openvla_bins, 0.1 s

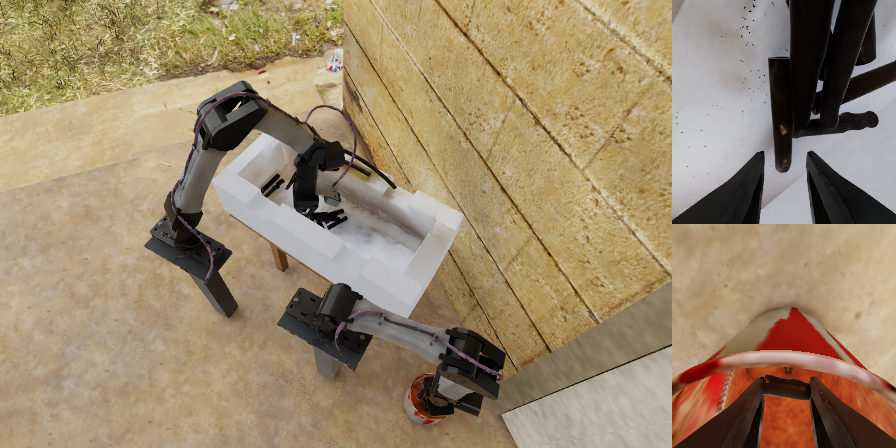R 297 521 1210, 13 50 86, 9 85 -51, 32. L -91 -33 1172, -10 72 69, 12 70 -71, 30. Camera 1401, 0 -52 -85

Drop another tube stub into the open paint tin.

128 128 128 128 128 128 86 128 128 128 128 128 128 85
